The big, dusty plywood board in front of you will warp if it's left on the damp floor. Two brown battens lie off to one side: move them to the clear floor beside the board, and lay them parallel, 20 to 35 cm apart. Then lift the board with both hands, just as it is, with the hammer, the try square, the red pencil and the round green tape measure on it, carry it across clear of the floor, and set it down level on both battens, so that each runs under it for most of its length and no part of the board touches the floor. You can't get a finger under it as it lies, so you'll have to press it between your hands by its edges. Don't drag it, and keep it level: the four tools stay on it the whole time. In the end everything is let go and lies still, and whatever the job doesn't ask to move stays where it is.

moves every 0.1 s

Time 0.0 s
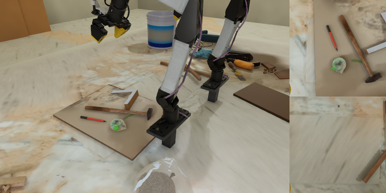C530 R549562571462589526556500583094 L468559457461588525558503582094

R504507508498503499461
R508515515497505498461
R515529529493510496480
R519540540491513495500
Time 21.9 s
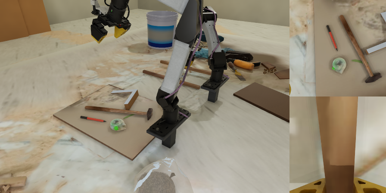C530 R579658622501600494556504583021 L468559457461588525558503582094

R452462452
R448482443
R449492442500503501490
R451493448503505502490
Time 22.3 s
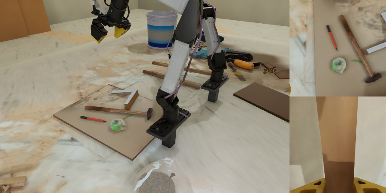C530 R564651604503600492552505586021 L468559457461588525558503582094

R449489453505506503490
R448487455506506504490
R447488454506506504490
R448490451505506504490
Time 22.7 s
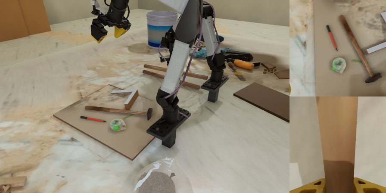C530 R547650584504600493551504586021 L468559457461588525558503582094

R449491450504507504490
R450492449504507504490
R450491449503507504490
R451491448503507504490
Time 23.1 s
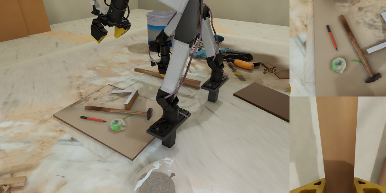C530 R532650567505600495550502587021 L468559457461588525558503582094

R450491448502508504490
R448492449502508504490
R449495448501508504490
R459508452500507502490
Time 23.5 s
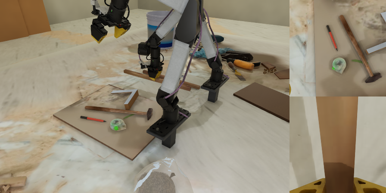C530 R515649550501600498550501587021 L468559457461588525558503582094

R469517458499507500490
R480528472499507500490
R485533483500506502490
R488531491500505503490
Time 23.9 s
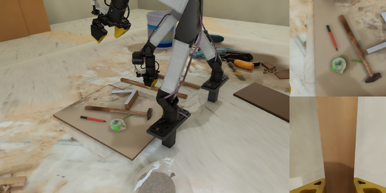C530 R510658541505600496553500585021 L468559457461588525558503582094

R488528495501504505490
R490517496501502505490
R491508496501502505490
R496503495500501503535
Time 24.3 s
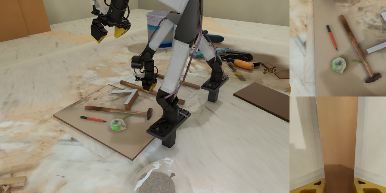C530 R508664542503600497555501584021 L468559457461588525558503582094

R498501494500501502535
R499501494500501501528
R499501494
R499501494
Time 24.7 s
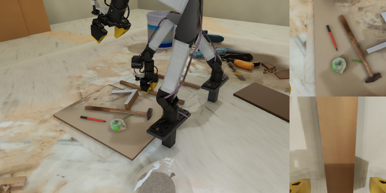C530 R508664542502600497555501583055 L468559457461588525558503582094

R499501494
R499501494
R499501493
R499501494
R500501497
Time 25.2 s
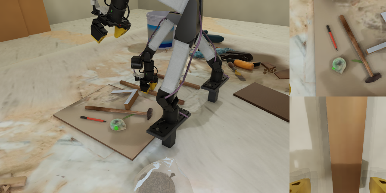C530 R507664540502600497555501583055 L468559457461588525558503582094

R501501498
R501501499
R501501499
R501501499
R501501499
R501501499
R502501499
R502501499
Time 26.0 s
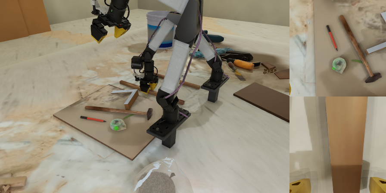C530 R508664540502600497555501583055 L468559457461588525558503582094

hold
hold
hold
L497509498500500497493
L493518495501500494493
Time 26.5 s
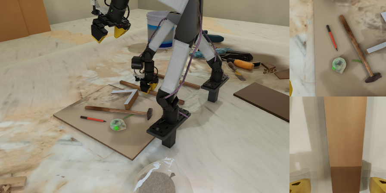C530 R508664540502600497556501583055 L468559457461589525557502582089

L487535492502501488500
L481547489502501483500
L478555490504502480500
L478557491505504480500
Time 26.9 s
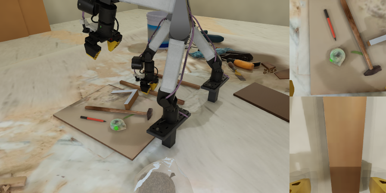C530 R508664540502600497556501583055 L463572452475594523554493584088

R499489499497499501500 L479557491506504480500
R499480499495498501500 L479556491507504481500
R499462499490497501500 L479556491507504480500
R498444500487495501500 L481557490507504480500
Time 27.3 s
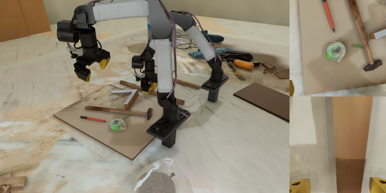C530 R509661538503600491555506584055 L454593447501596527550476583088

R494430500484494502500 L483557491507504479500
R494426497482493502500 L484554491507503480500
R494440478479492500485 L485553493506502484500
R495456461477491497485 L489553495506502486500
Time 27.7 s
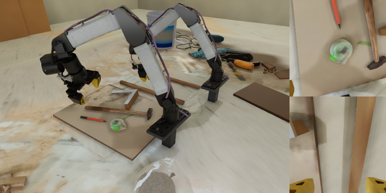C530 R504643538499598478551519584049 L447611443520593530545465582088

R495484453478491496492 L493554497505502491500
R494507451480492496500 L493554498505501496500
R499525463486494496500 L496545500504501499500
R501530479491497497500 L500538501504500499500
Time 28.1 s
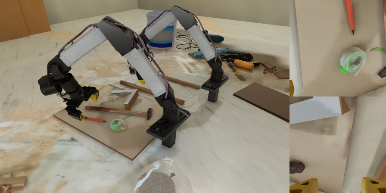C530 R502643524505592461546533583041 L444630441526591531543460581088

R498517492495499500500 L501523502503500499500
R497508498497500501500 L503512502503500499500
R498503499 L505505502503500498500
R499503499 L507503502503500496500
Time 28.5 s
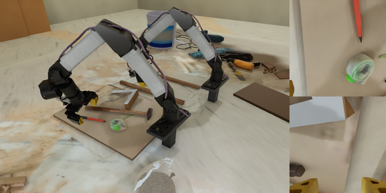C530 R501646523505591459545534582041 L443634441524592531544461581088

R500503499 L509502502503500496500
R501502499 L509502502503500495500
R501502499 L509502502503500495500
R501502499 L510502502503500495500
R501503499 L510502502503500495500
R501502499 L510502502503500495500
R501502499 L509502502503500495500
R501502499 L510502502503500495500
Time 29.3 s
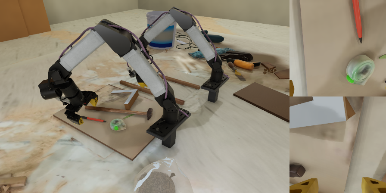C530 R501646523504591459545535582041 L443634442523592531545461581088

R501502499 L510502501503500495500
R501503499 L509502501502500495500
R501503499 L509502501502500495500
R501502500 L509502501502500495500
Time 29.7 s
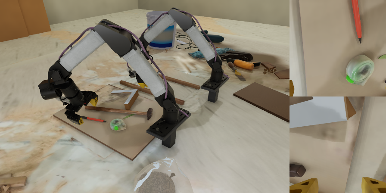C530 R501646523505591458545535582041 L443634442523592532545461580088

L509501501502500495500
L509501501502500495500
L509501501502500495500
L509501501502500495500
L509501501502500495500
L508501500502500496500
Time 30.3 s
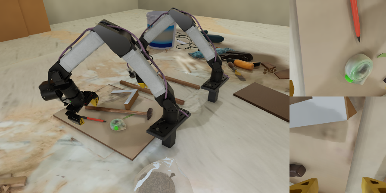C530 R501646522505591458546536582041 L444635442525591533544459580088

L506500500501500497500
L504500500
L503500500
L503500500
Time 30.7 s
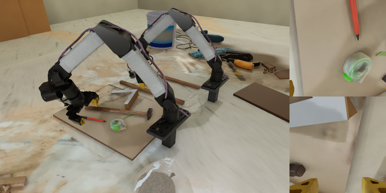C530 R502646522505590458545536582041 L444635442526591533544458580088

L503500500
R500505499500499501500 L503508500
R500511499 L503516499500499498500
R500521498 L503529498
R500530498 L501539497
R501532498 L499540497
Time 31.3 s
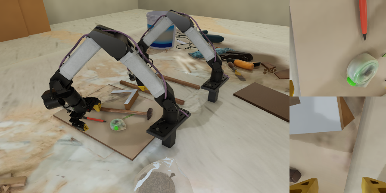C530 R502652522506590457545536582041 L447643441531589533541456580088

R500530498 L496536498
R498522498 L493527498500500504500
R498517498 L492521499500500505500
R498515498 L494517499500500504500
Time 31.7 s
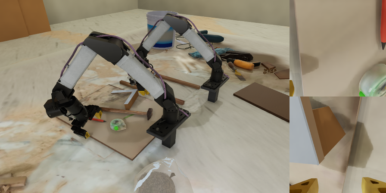C530 R502658522506590457545536582041 L447651441530589533541456580088

R499516498 L495516499500500503500
R501517499 L497515499
R503517499501500500500 L498514498
R505515500502499499500 L499512498499501502500
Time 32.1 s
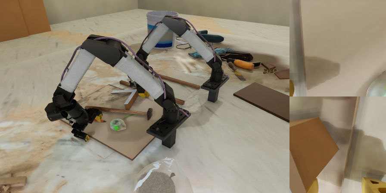C530 R502662522505590457545536582041 L447655441529590534542456580088

R505513501 L499511498
R505512502503499499500 L500512498
R506514503504499499500 L500513497498501501500
R506514503504499499500 L500513497
R506514502504499499500 L500513497
R506514502504499499500 L500513497
R506514502504499499500 L500513497
R506514502504499499500 L500513497
R506514503504499499500 L500513497
R506514502504499499500 L500513497
R506514502504499499500 L500513497
R506509503504500499500 L496508499498501504500
R506505503504501499500 L492502501498501508500
R504505501504501499500 L492501505498501508500
